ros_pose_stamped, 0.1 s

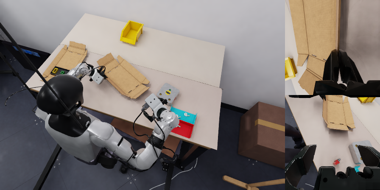R 232 -247 167, 47 62 -63, 87 -44 21, 82. L 371 100 32, 41 -49 -77, -73 33 -60, 3. Camera -145 -360 937, 46 19 -86, 38 -92 0
right_pose: {position: {x: 0.2318, y: -0.2469, z: 0.1665}, orientation: {x: -0.745, y: -0.508, z: -0.409, w: 0.140}}
right_gripper: {position: 0.0818}
left_pose: {position: {x: 0.3711, y: 0.1001, z: 0.0320}, orientation: {x: -0.472, y: 0.812, z: -0.337, w: 0.058}}
left_gripper: {position: 0.0026}

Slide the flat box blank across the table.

right_pose: {position: {x: 0.2318, y: -0.2468, z: 0.1666}, orientation: {x: -0.745, y: -0.508, z: -0.409, w: 0.140}}
left_pose: {position: {x: 0.3880, y: 0.0963, z: 0.0340}, orientation: {x: -0.576, y: 0.741, z: -0.326, w: 0.108}}
left_gripper: {position: 0.0000}
